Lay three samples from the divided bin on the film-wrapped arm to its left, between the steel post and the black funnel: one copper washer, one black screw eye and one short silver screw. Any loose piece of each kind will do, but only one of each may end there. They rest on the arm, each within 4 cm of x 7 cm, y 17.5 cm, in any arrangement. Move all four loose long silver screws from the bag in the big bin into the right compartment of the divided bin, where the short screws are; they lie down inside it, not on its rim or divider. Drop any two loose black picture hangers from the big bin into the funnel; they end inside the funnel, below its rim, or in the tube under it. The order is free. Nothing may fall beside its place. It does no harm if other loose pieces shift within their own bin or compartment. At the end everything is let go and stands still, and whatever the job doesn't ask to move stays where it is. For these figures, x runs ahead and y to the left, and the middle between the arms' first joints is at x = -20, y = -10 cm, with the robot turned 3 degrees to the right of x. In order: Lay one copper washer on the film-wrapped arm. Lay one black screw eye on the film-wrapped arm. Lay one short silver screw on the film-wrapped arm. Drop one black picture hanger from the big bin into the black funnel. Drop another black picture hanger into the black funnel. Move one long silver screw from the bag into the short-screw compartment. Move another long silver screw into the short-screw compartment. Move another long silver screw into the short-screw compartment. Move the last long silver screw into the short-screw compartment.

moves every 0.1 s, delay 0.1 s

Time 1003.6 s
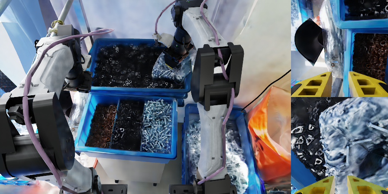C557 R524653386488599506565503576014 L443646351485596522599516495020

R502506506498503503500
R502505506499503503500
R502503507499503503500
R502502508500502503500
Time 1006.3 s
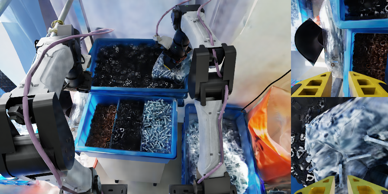C557 R523659391485599504568507573014 L443646351485596522599516495020

R496510500
R497510499
R497510499
R497511499
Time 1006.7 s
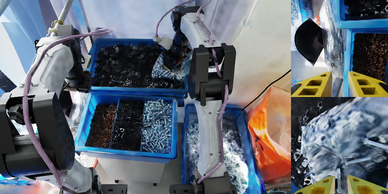C557 R523661391484599504568507573014 L443646351485596522599516495020

R497509499
R499507498
R501505498
R501506497
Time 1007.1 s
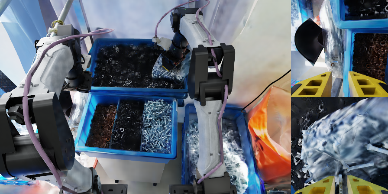C557 R522662391484599505567508573013 L443646351485596522599516495020

R501505498
R501505498
R501506498
R501505497
R501505498
